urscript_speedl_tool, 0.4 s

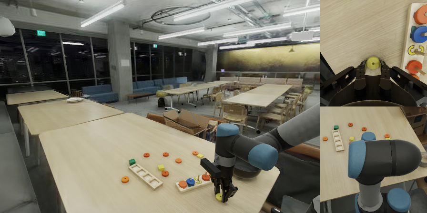R 244 517 532, 0 100 0, -34 0 94, 34. Camera 539, 0 25 97, 100 1 0

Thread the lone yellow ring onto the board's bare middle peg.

speedl(in_tool([0.000, 0.001, -0.043, 0.00, 0.00, 0.00]), a=5)
rq_move(255)
